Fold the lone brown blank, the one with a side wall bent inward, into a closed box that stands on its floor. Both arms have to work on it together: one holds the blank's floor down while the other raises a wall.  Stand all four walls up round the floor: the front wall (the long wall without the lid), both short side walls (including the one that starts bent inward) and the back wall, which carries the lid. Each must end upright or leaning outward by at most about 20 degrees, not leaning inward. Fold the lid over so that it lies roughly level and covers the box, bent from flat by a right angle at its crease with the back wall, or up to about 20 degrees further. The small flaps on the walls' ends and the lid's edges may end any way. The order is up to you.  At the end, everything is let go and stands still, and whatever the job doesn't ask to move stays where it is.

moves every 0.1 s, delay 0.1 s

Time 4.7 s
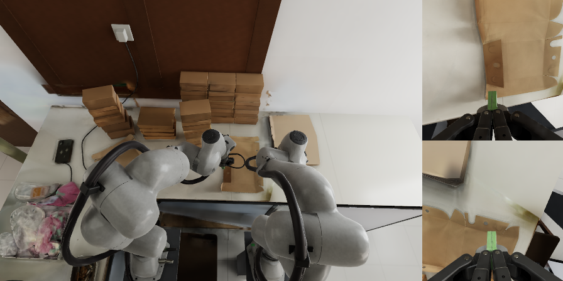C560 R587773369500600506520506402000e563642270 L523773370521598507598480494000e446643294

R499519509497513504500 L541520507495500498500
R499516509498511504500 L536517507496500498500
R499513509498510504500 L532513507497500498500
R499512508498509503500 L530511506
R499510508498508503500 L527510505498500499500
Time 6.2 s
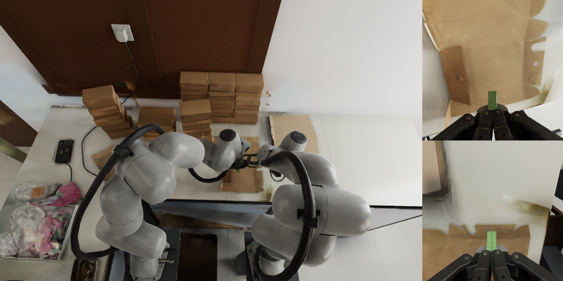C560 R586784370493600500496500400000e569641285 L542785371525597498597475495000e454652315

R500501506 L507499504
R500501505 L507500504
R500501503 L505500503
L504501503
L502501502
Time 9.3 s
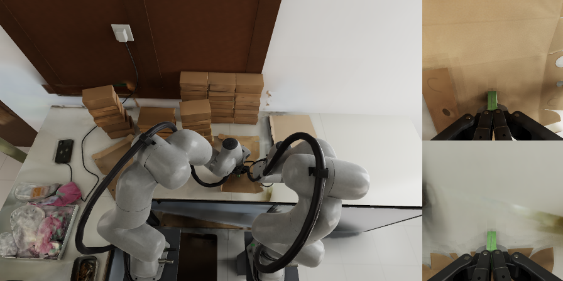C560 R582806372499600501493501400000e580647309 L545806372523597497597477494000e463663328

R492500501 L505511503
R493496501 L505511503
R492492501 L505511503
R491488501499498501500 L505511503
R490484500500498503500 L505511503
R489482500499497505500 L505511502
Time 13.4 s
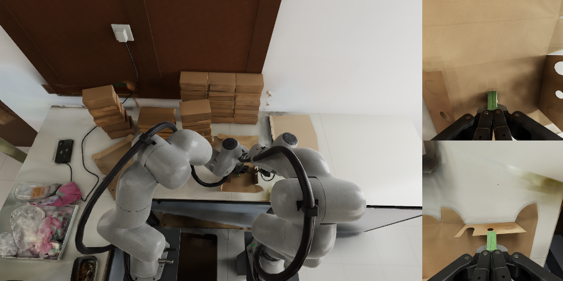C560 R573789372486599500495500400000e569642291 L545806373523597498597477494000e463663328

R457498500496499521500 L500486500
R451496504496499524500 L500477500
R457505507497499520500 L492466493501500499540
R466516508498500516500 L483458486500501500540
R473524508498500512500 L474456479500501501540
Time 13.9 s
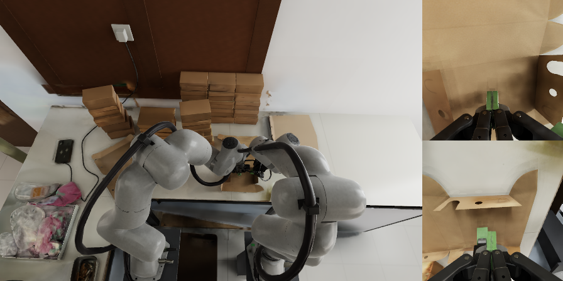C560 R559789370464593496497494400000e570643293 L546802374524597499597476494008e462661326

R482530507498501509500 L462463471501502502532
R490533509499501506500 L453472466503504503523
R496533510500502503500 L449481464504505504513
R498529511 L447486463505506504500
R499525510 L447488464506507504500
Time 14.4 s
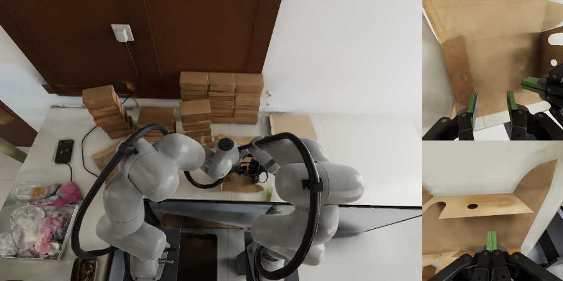C560 R554797369456590493499491400000e574645303 L537793366521598500597479491046e455652316

R499520511 L449489466506507504500
R499517510 L453499470506506503500
R499515510 L460507476506505503500
R499513509 L468511482505504502500
R500511509 L478515489504503501500
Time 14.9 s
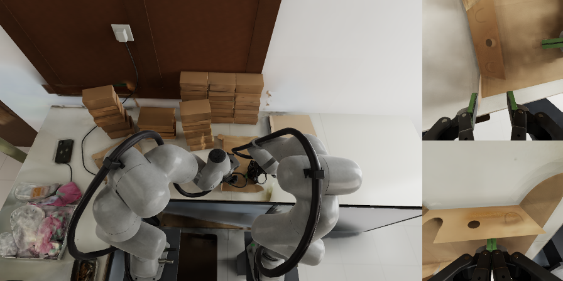C560 R553803369456589492499491400000e577648310 L524794355517599503597484484046e452647306

R500510509 L487515495503502500500
R500509509 L493516498
R500508508 L497516498
R500508508 L498515498
R500508508 L499513498
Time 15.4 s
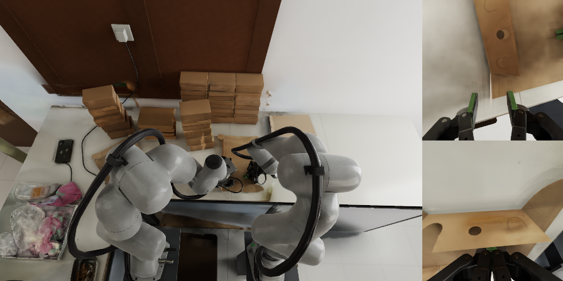C560 R553804370456589492499491400000e577648312 L521799354516599506597485481046e453648308

R500508508 L500511499
R500507508 L501507500
R500509508 L501503501
R500512508
R500511508 L501499502
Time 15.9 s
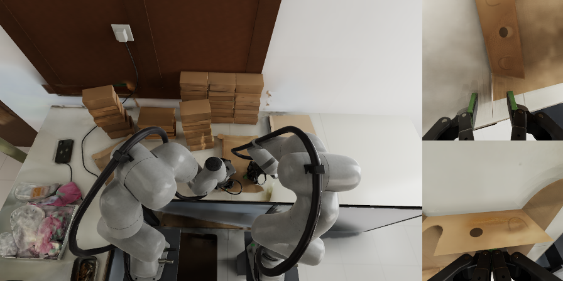C560 R553805370455589492499491400000e578649313 L520803353516599505597486481046e455650311

R500510508
R500510508
R500510508
R500510508
R500510507
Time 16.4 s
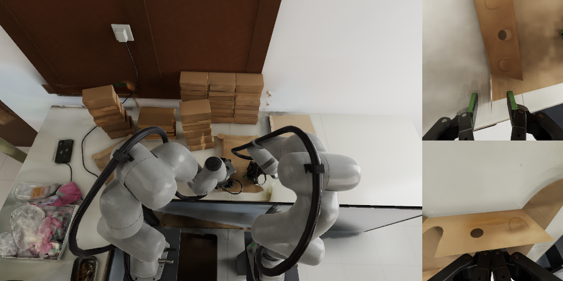C560 R553805370455589493499491400000e578649313 L521803354516598506597485481046e455650311

R500510507
R500509507
R500509507
R500509507
R500509507
R500509507
R500509507
R500509507 L498500499500500501470
R500509507 L498500499500500501470
R500509507 L499500500500500500460
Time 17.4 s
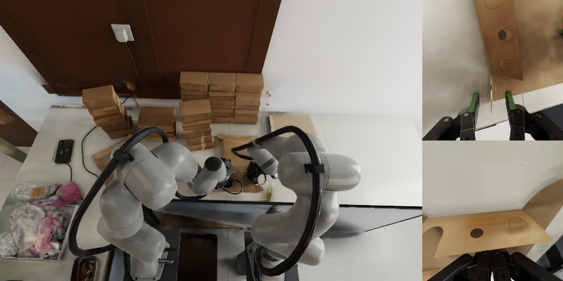C560 R553805370455589493499491400000e578649313 L521803354516598506597485481037e455650311

R500509507 L499499500500500500468
R500509507 L499499500500500500478
R500509507 L499499500500500500489
R500509507
R500509507
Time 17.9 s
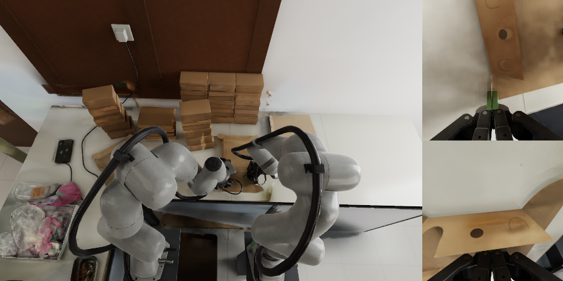C560 R553805370455589493499491400000e578649313 L521803354516598506597485481003e455650311

R500509507
R500509507
R500509507
R500509507
R500509507
R500509507 L499497501492500501497
R500509507 L500495502485500501497
R501510507 L500494504478500502497
R501510507 L500494505474501502497
R502510506 L502495504472502501497
R503511505 L503496504471502500497
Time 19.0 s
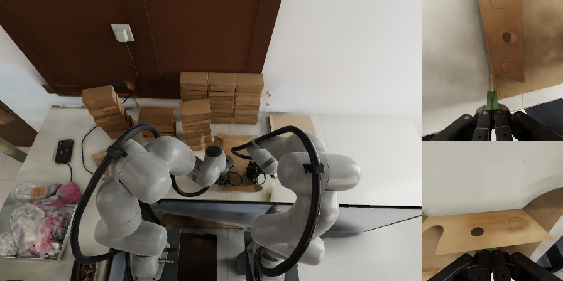C560 R553805370455589493499492400000e577649313 L520800355514598489598484486003e450651315

R504511505 L504497503470501500497
R504511504 L505497503469501500497
R505511504 L505499501474501499497
R505511504 L505500501480501498497
R505511504 L505501499486502498533
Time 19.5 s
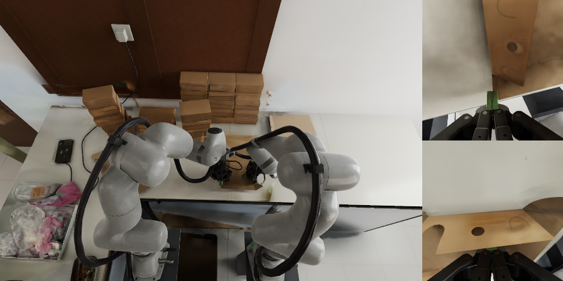C560 R552805371455589493499492400000e577649313 L519798357513591460598482491003e447656326

R505510504 L505500498491502498533
R505510504 L506499498494502498530
R505509504 L507498500496502498520
R505509504 L507498501496501498510
R505509504 L507499502497501498500
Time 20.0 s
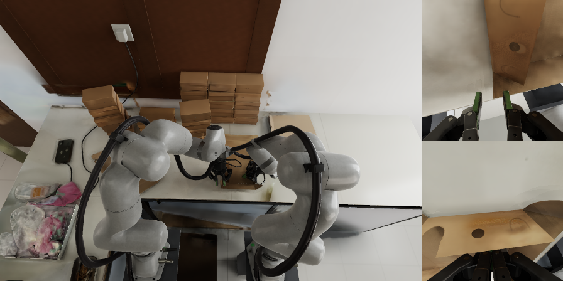C560 R552805371455589493499492400000e578649313 L519799356512588454598482492035e446659330

R505509504 L505501501
R505509504 L503502500
R505509504 L502502499
R505509504
R505509504
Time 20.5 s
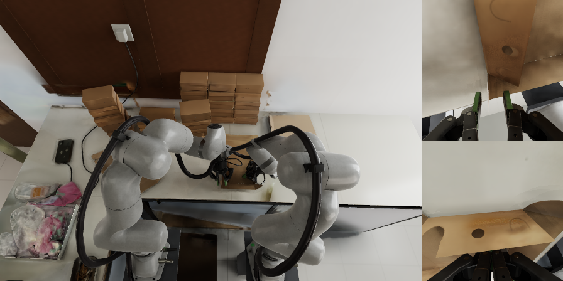C560 R552805371455589493499492400000e578649313 L521799357514586451598480492036e447660331

R505509504
R505509504 L498499501
R505509504 L497490490
R505509504 L496481478
R505509504 L495473468
R505509504 L491468461503500501500
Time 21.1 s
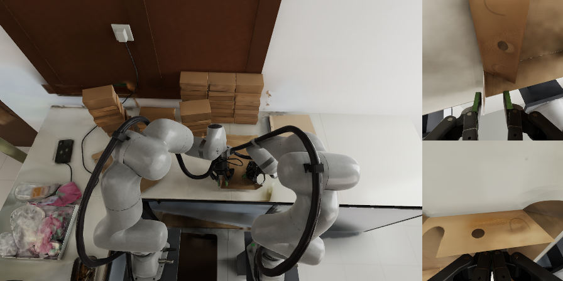C560 R552805371455589493499492400000e578649313 L522797354515585450597479493036e447659329

R505509504 L487476464511499502500
R505509504 L483487470519497504500
R505510504 L480499478525495504500
R505509504 L479506482528494505500
R505509504 L479508484529492506500
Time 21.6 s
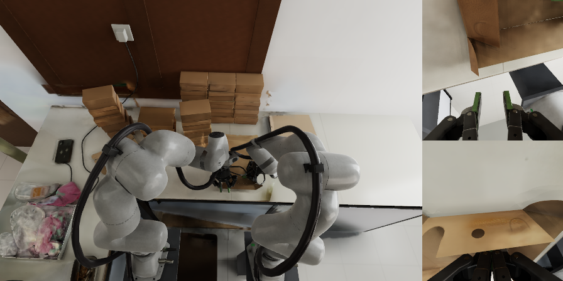C560 R552805371455589493499492400000e578649313 L524791344516591461597479491036e448650314

R505509504 L480508485529492506500
R505509504 L482509488529492505500
R505509504 L482510491529492505500
R505509504 L484515500524493504500
R505509504 L488518505517495502500
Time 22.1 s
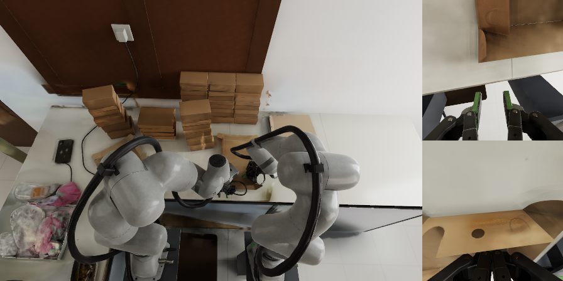C560 R552805371455589493499492400000e578649313 L521795339512599494599487492036e450645301

R505509504 L493519509511496500500
R505509504 L497519508505496499500
R505509504 L502518503502497498500
R505509504 L506515501500498497500
R505509504 L508512501500499497500
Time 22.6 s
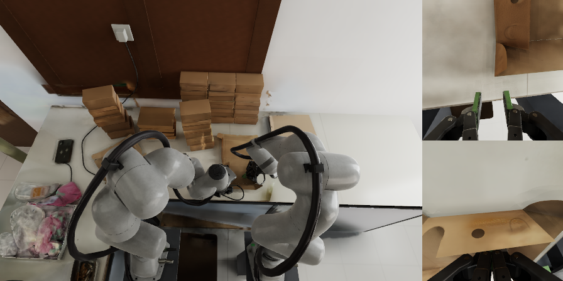C560 R552805371455589493499492400000e578649313 L517800344509599506599492494036e451647305

R505509504 L508510501
R505510504 L508509501
R505509504 L509509500
R505509504 L508507498
R505509504 L508506496
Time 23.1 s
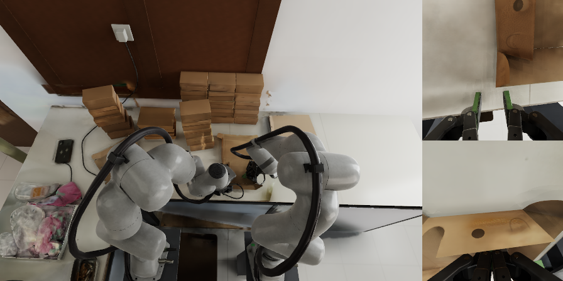C560 R552805371455589493499492400000e578649313 L518803346509599506600492495036e453649310

R505510504 L507504495
R505510504 L507502494
R505509504 L507501494
R505510504 L507501494
R505510504 L505502494
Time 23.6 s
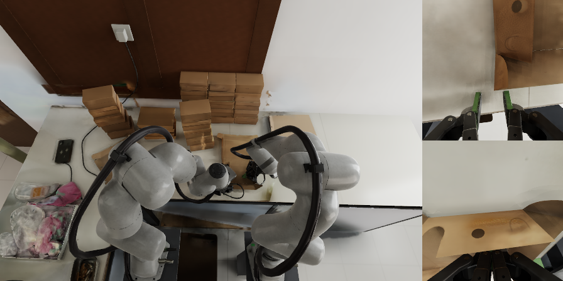C560 R552805371455589493499492400000e578649313 L519804347509599506599491495036e454650311

R505509504 L503502495
R505509504 L501501497
R505509504
R505510504
R505510504 L498499500
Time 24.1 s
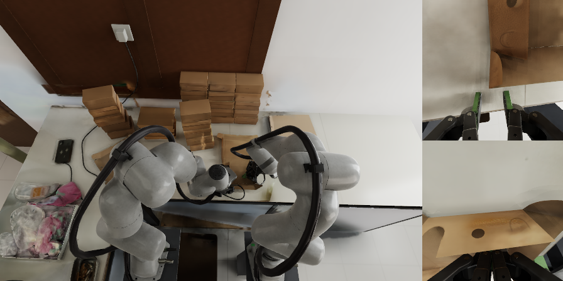C560 R552805371455589493499492400000e578649313 L520805345511599506599489495036e454650312

R505510504 L498499500
R505510504 L498499500
R505510504 L498499500
R505509504 L498499500
R505510504 L498499500
R505510504 L498499500
R505510504
R505510504 L496500507
R505510504 L493501515
R505510504 L494496519
R505509504 L497491520
R505510504 L501487518
R505510504 L503484516
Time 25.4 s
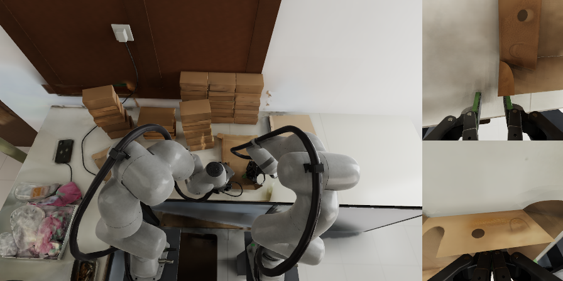C560 R552805371455589493499492400000e578649313 L517804349512599507599489497036e452650313

R504510504 L503483515
R504509504 L502484514500502502500
R504509504 L502486515499502502500
R504509504 L502487515499502502500
R504509504 L502491515499502502500
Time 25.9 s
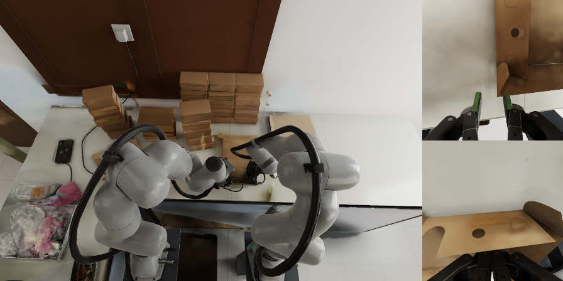C560 R552805371455589493499492400000e578649313 L518799354513599508599488496036e450649311

R504509504 L502494514499502502500
R504509504 L502496511498502502500
R504509504 L502496508498502502500
R504509504 L501482503498501502464
R504509504 L500468498498501501464
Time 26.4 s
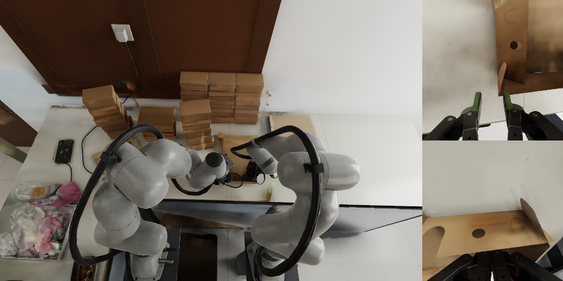C560 R552805371455589493499492400000e578649313 L518797358512599508599488496034e449648310

R504509504 L511465506497502498468
R504509504 L520467516497503495479
R504509504 L518478515497503496489
R504509504 L526489519495503494500
R504509504 L533497522494503492500
